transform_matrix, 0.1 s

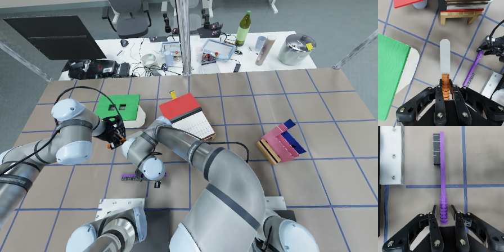R 243 173 21, 0 18 -98, 100 0 0, 44. L 398 349 179, 0 0 -100, -91 -41 0, 21. Camera 181 -34 810, 42 3 -91, -2 -100 -5
right matrix: -0.002 1.000 0.003 0.243 0.984 0.002 0.177 0.173 0.177 0.004 -0.984 0.021; gripper: 0.044
left matrix: 0.414 -0.910 0.000 0.398 -0.910 -0.414 -0.005 0.349 0.004 0.002 -1.000 0.179; gripper: 0.021

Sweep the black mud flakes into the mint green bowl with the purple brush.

right matrix: -0.002 1.000 0.002 0.242 0.985 0.002 0.173 0.171 0.173 0.002 -0.985 0.017
left matrix: 0.414 -0.910 -0.001 0.398 -0.910 -0.414 -0.005 0.349 0.004 0.003 -1.000 0.179; gripper: 0.000
